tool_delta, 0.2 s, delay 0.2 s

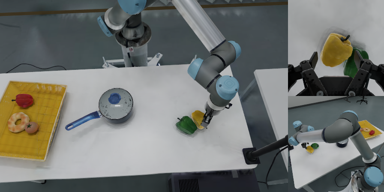R 278 930 354, 0 100 0, -48 0 -88, 76. Camera 1022, -2 89 45, 100 2 0

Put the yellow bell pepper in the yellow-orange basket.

R500500520500500499512
